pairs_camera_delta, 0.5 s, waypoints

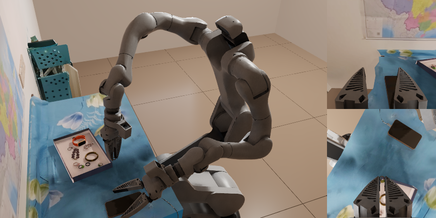R -225 213 1437, -7 87 50, -63 35 -69, 19. L -164 353 1192, -87 48 -4, -33 -53 78, 119. Base. Camera 1060, 0 -83 -56

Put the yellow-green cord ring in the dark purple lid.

R: position x=-75 y=+11 z=-6 rotation rx=-6.8 ry=+7.4 rz=+10.8 grip=-4 | L: position x=+0 y=+0 z=+0 rotation rx=+0.0 ry=+0.0 rz=-0.2 | base forward=+0 left=+0 turn_left=+0.0
